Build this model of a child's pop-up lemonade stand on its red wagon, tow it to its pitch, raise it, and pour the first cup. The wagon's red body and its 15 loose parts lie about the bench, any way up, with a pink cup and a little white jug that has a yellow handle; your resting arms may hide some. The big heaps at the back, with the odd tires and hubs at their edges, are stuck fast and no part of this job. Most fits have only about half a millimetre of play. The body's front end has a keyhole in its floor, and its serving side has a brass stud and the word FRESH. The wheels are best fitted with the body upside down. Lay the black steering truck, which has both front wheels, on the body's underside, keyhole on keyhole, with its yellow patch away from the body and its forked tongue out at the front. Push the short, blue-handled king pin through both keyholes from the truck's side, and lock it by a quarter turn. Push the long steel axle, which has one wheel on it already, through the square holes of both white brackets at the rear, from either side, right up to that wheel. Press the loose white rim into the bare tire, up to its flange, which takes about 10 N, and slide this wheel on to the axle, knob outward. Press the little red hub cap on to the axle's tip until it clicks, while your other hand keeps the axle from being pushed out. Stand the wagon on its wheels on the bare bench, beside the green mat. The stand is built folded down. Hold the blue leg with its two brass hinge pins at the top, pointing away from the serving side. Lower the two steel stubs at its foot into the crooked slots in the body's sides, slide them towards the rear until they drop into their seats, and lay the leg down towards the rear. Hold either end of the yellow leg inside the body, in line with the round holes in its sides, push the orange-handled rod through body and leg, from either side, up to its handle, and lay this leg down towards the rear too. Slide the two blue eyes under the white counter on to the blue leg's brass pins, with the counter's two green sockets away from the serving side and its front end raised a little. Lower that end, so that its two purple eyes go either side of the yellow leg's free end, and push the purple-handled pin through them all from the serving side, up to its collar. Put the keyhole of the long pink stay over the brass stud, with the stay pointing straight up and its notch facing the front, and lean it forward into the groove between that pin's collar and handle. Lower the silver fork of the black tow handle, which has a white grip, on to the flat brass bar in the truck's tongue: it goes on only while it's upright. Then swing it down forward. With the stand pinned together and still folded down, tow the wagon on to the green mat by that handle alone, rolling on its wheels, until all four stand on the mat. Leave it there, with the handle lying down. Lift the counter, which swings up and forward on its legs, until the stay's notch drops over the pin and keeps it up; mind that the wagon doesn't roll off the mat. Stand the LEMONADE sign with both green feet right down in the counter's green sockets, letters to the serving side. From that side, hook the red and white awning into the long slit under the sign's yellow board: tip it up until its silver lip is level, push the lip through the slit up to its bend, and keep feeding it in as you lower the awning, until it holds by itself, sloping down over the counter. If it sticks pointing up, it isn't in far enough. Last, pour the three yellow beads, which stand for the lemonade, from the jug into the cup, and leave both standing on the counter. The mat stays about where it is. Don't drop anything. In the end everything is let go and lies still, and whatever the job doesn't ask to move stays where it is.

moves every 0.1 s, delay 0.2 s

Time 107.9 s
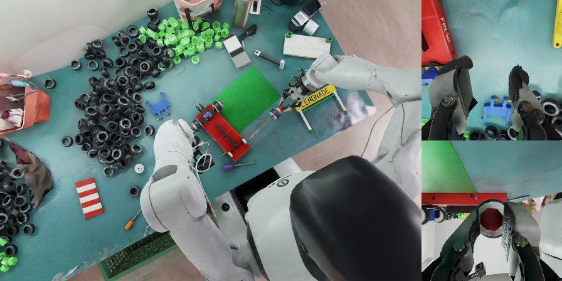C588 R577804297449572453567500426023e647699290 L483777252514598484420502440036e481645225

L530517511496498497500
L530518511496498497500
Re495495503 L530517511496498497500e502525511
Re494494504 L530517511496498497500e501526510
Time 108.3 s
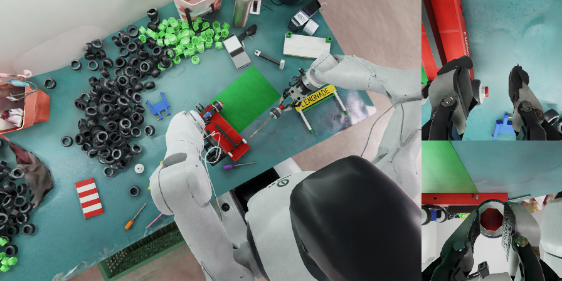C588 R577804297448572453567500426023e646699291 L495783256519596479422502437036e484654231

L532517512496497497500
L529516510496498497500
L518510506
L514509505499499499500
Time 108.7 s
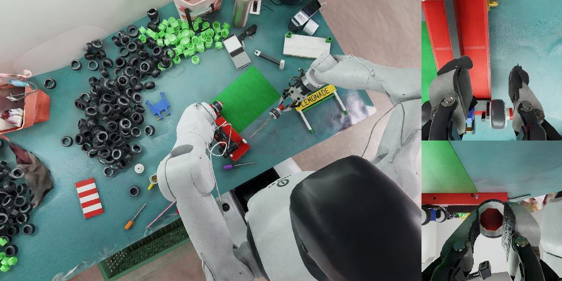C588 R577804297448572453568500426023e645698291 L507790261523594474424501435036e486663235

L514509506498498499500
L515508505e498516502
L512507505e495513501
L511505504499499498500
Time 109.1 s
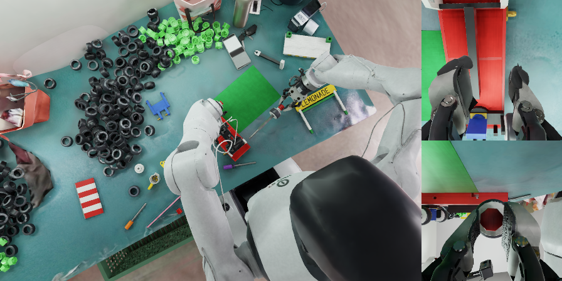C588 R577804297448572453567500426023e645698292 L512793262524593472425499434036e487668237

Re495495503 L508504503
Re495495503 L506504503
L507504502
L507504502499499499500
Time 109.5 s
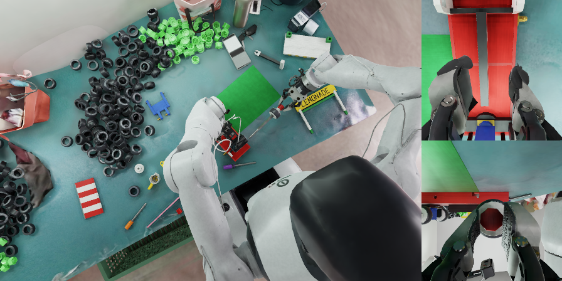C588 R577804297448572453567500426023e644697292 L516795264526592471426500433036e487672237

L506504503e497510500
L504502502e495507499
L503501501
hold
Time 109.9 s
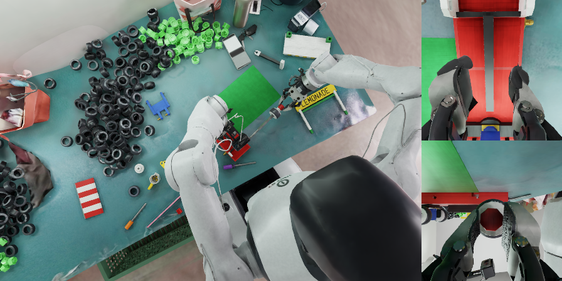C588 R577804297448572453567500426023e644697292 L518796264527592471426500432036e487674238

hold
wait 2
L502510499
L503517498
L504518495500501500500
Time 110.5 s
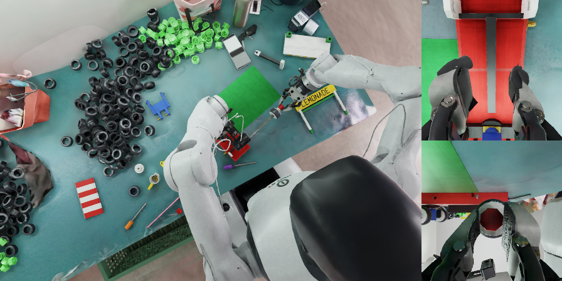C588 R577804297448572453567500426023e644697292 L518797265527592471427500432036e487676238

L503513497
L503510497
L502509497e495511498
L502509497e494511498
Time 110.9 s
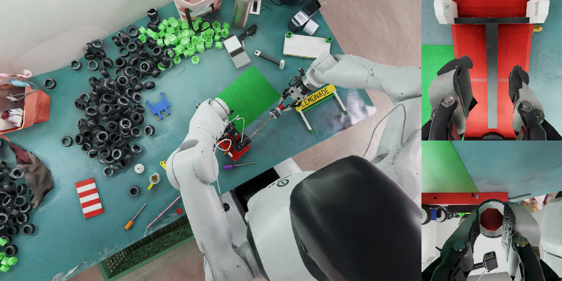C588 R577804297448572453567500426023e644697292 L520803263527592471426500433036e487680238

L504507498
L503504499
L502504499
L502506498
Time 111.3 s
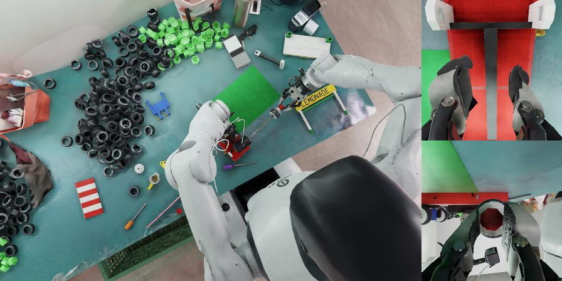C588 R577804297448572453567500426023e644697292 L520806262527592471426500433036e486683238

L503506498
L502503499500501500465
L501501500500501500465e497504499
L500501500500500500478e496503498
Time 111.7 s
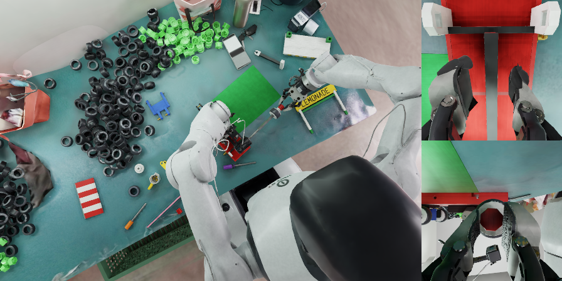C588 R577804297448572453567500426023e644697292 L521807262527592471426500433022e486685237

L501500500500499500488
L501500500500500500488
L501500500500500500488
hold
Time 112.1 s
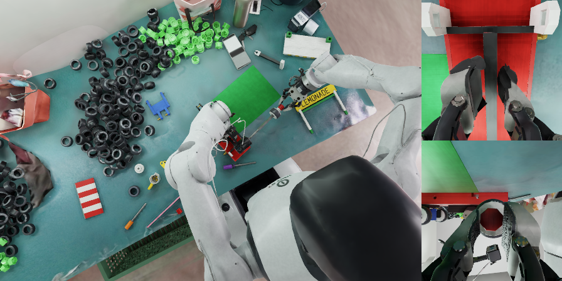C588 R577804297448572453567500426023e644697292 L521808262526592471426500433013e485685237

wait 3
R498501497
R496501495500501501490
R495501494
R496502494
R496502494
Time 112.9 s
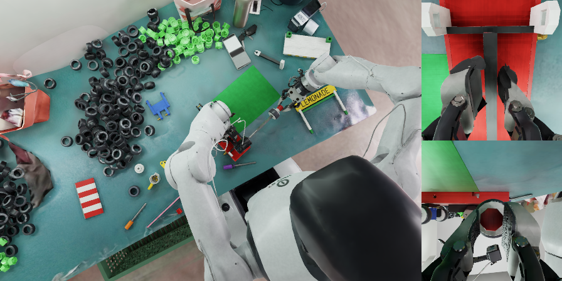C588 R575804296447571454567501426023e644697292 L521808262526592471426500433013e485685237

R495502494
R497501495
R499501497
hold
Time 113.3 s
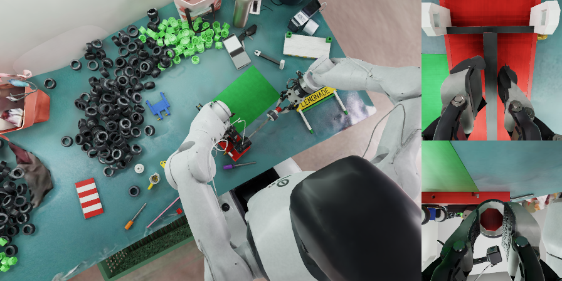C588 R574804294447571454567501426023e644697292 L521808262526592471426500433013e485685237

hold
hold
R500501499499502500490
R500501498499503500490
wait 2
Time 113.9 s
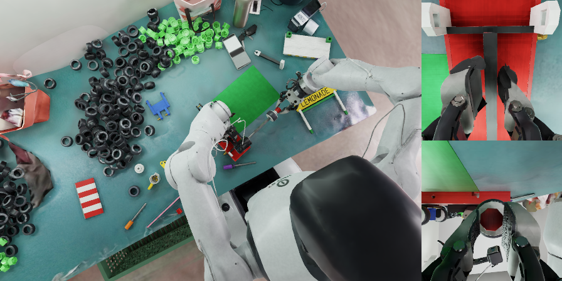C588 R573804293446571454565501424023e644697292 L521808262526592471426500433013e485685237

hold
hold
R498499500
R496498499
R496498498
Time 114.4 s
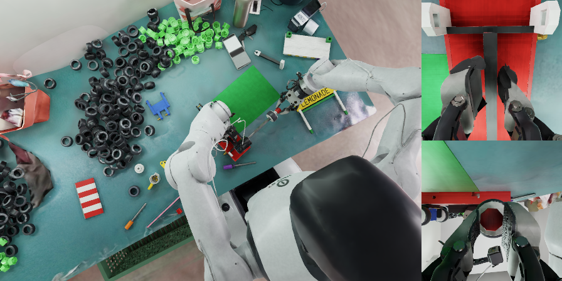C588 R573804293446571454565500424023e645697292 L521808262526592471426500433013e485685237

R496499498
R496499499
R496499498
R496499498500498501490
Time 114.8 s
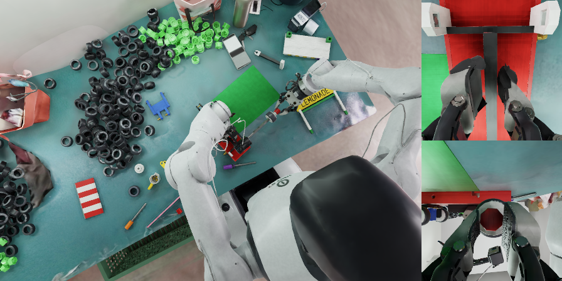C588 R572804292446571454565500424023e644697292 L521808262526592471426500433013e485685237

R496499498
R496500498
R496500497
R496500496
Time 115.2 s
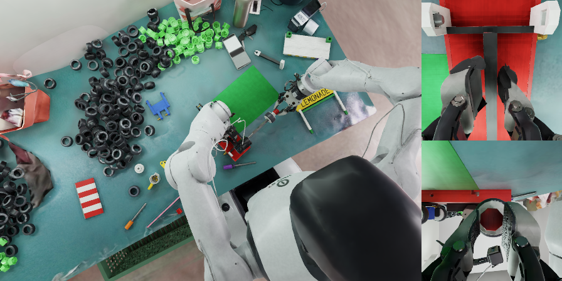C588 R571804292446570454566501425023e644697292 L521808262526592471426500433013e485685237

R495500495
R495500495499500500490
R495500495
R495501495
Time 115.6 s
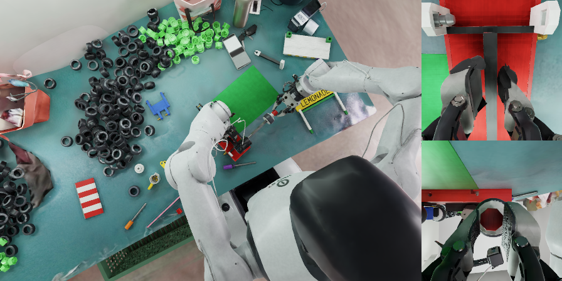C588 R569804290446570453566501425023e643698292 L521808262526592471426500433013e485685237

R494500495
R494500495
R495500495
R495500495
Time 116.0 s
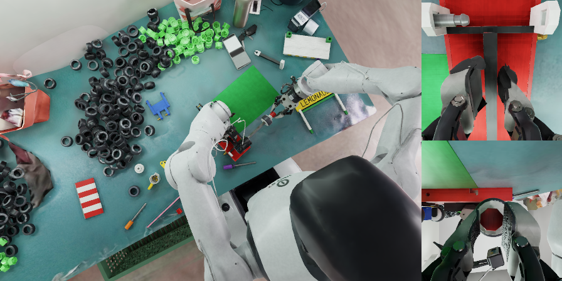C588 R567804289446570453566500425023e643698293 L521808262526592471426500433013e485685237

R495500495
R494500494
R494500495
R495500495499499501490
